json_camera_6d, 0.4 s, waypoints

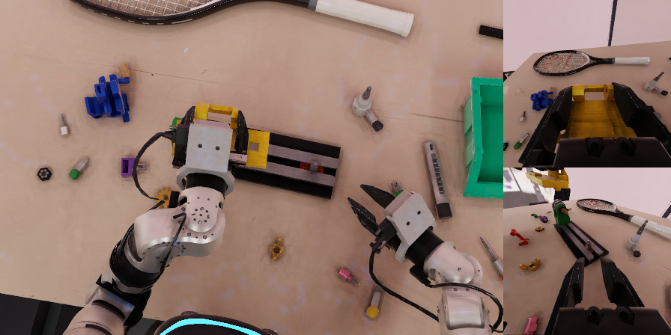R 155 42 890, -66 -58 48, 72 -67 17, 24. L -46 -68 817, 9 -84 53, 99 13 5, 56. Camera 936, 0 -28 -96
{"right": {"position": [0.155, 0.042, 0.890], "rotation": [-0.224, -0.460, -0.859, 0.721, -0.671, 0.172], "gripper": 0.024}, "left": {"position": [-0.046, -0.068, 0.817], "rotation": [0.110, -0.522, -0.846, 0.990, 0.132, 0.048], "gripper": 0.056}}

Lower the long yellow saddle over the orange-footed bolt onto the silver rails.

{"right": {"position": [0.155, 0.042, 0.890], "rotation": [-0.225, -0.461, -0.858, 0.722, -0.671, 0.171], "gripper": 0.024}, "left": {"position": [-0.039, -0.072, 0.819], "rotation": [0.085, -0.517, -0.852, 0.993, 0.115, 0.029], "gripper": 0.015}}
